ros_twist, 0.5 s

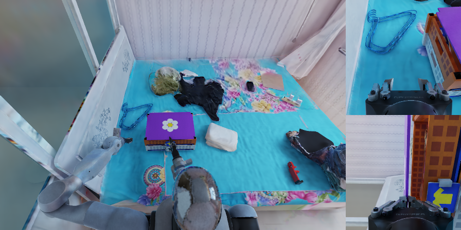R 592 77 200, 96 27 0, 0 -1 -100, 5. L 598 389 192, 64 -6 -76, -9 -100 0, 53. Camera -120 66 1236, 67 -1 -74, -2 -100 0

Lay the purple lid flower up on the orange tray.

right_twist: {linear: {x: 0.003, y: 0.001, z: -0.038}, angular: {x: 0.01, y: 0.04, z: 0.00}}
right_gripper: {position: 0.000}
left_twist: {linear: {x: 0.000, y: 0.000, z: 0.000}, angular: {x: 0.00, y: 0.00, z: 0.00}}
left_gripper: {position: 0.054}
